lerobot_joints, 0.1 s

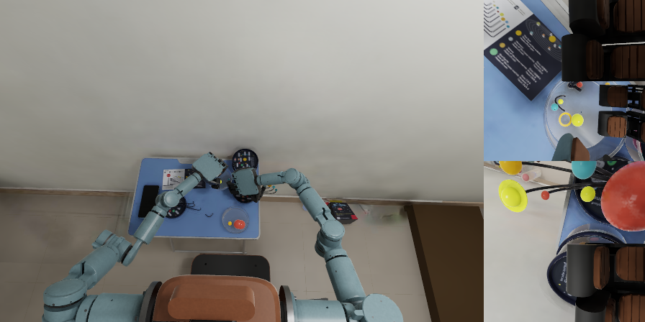R joints 158 -98 -1 15 -40 53 -131, 517 -95 79, 51 -51 -70, -40 -85 33, 137, tips -79 -45 123, -122 -198 97, -97 -212 92, -14 -81 61, 5 -92 53. L joints -120 -90 -62 57 -69 -17 -110, 543 71 86, -10 19 -98, 95 -28 -16, 25, tips -73 81 102, -72 114 107, -49 126 108, -12 83 62, 8 92 54. Camera 67 -44 1285, 42 0 -91, 3 -100 2
{"right_j1.pos": 158.2, "right_j2.pos": -97.5, "right_j3.pos": -1.5, "right_j4.pos": 14.9, "right_j5.pos": -40.4, "right_j6.pos": 52.9, "right_j7.pos": -131.2, "right_grip.pos": 94, "right_thumb_x.pos": -79.3, "right_thumb_y.pos": -45.5, "right_thumb_z.pos": 123.0, "right_index_x.pos": -121.5, "right_index_y.pos": -198.2, "right_index_z.pos": 97.5, "right_middle_x.pos": -97.0, "right_middle_y.pos": -211.6, "right_middle_z.pos": 92.0, "right_ring_x.pos": -14.1, "right_ring_y.pos": -81.3, "right_ring_z.pos": 61.2, "right_little_x.pos": 5.4, "right_little_y.pos": -92.1, "right_little_z.pos": 53.2, "left_j1.pos": -119.9, "left_j2.pos": -90.1, "left_j3.pos": -62.1, "left_j4.pos": 56.7, "left_j5.pos": -68.7, "left_j6.pos": -16.9, "left_j7.pos": -110.5, "left_grip.pos": 17, "left_thumb_x.pos": -73.1, "left_thumb_y.pos": 81.0, "left_thumb_z.pos": 101.7, "left_index_x.pos": -71.5, "left_index_y.pos": 113.6, "left_index_z.pos": 107.4, "left_middle_x.pos": -49.3, "left_middle_y.pos": 125.7, "left_middle_z.pos": 107.6, "left_ring_x.pos": -12.0, "left_ring_y.pos": 82.7, "left_ring_z.pos": 62.1, "left_little_x.pos": 8.3, "left_little_y.pos": 91.9, "left_little_z.pos": 53.6}

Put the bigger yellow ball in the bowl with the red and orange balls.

{"right_j1.pos": 158.2, "right_j2.pos": -97.5, "right_j3.pos": -1.5, "right_j4.pos": 14.9, "right_j5.pos": -40.4, "right_j6.pos": 52.9, "right_j7.pos": -131.2, "right_grip.pos": 95, "right_thumb_x.pos": -79.5, "right_thumb_y.pos": -46.3, "right_thumb_z.pos": 122.9, "right_index_x.pos": -121.4, "right_index_y.pos": -198.0, "right_index_z.pos": 97.6, "right_middle_x.pos": -96.8, "right_middle_y.pos": -211.4, "right_middle_z.pos": 92.2, "right_ring_x.pos": -14.1, "right_ring_y.pos": -81.5, "right_ring_z.pos": 61.7, "right_little_x.pos": 5.4, "right_little_y.pos": -92.0, "right_little_z.pos": 52.8, "left_j1.pos": -118.0, "left_j2.pos": -93.9, "left_j3.pos": -68.0, "left_j4.pos": 54.1, "left_j5.pos": -71.3, "left_j6.pos": -17.5, "left_j7.pos": -100.8, "left_grip.pos": 19, "left_thumb_x.pos": -73.1, "left_thumb_y.pos": 81.4, "left_thumb_z.pos": 101.4, "left_index_x.pos": -71.5, "left_index_y.pos": 113.4, "left_index_z.pos": 107.3, "left_middle_x.pos": -49.3, "left_middle_y.pos": 125.7, "left_middle_z.pos": 107.6, "left_ring_x.pos": -12.0, "left_ring_y.pos": 82.6, "left_ring_z.pos": 61.9, "left_little_x.pos": 8.3, "left_little_y.pos": 91.6, "left_little_z.pos": 52.9}
